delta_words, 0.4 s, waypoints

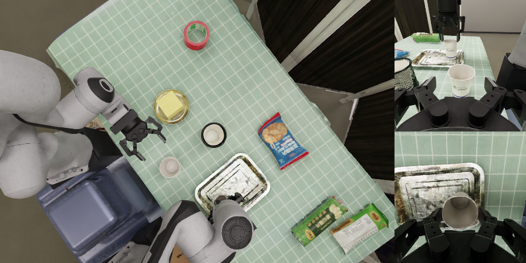R 87 924 -172, 0 100 -1, -80 -1 -59, 64. L -146 913 14, 62 34 -71, -75 0 -66, 85. Camera 1036, 0 100 8, 100 0 0

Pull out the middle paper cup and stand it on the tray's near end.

R right 2 down 12 tipaway 0 open 1 L right 0 tipaway 0 close 1
